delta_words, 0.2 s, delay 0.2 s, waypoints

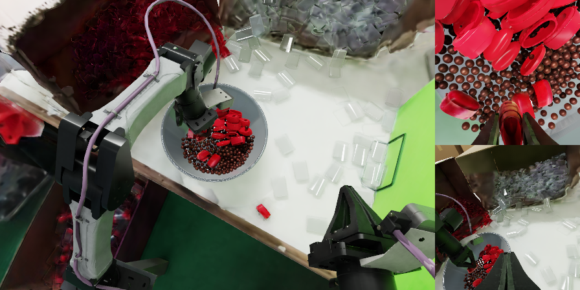R 167 367 63, 8 26 96, 95 28 -15, 0. L -41 671 287, 21 96 -18, 61 -27 -74, 18. Camera 752, -1 94 34, 100 1 0

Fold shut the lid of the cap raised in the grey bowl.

R right 54 up 36 near 54 tipnear 7 cw 9 tipright 16 L left 6 down 26 near 3 tipnear 2 ccw 1 tipleft 2 open 14
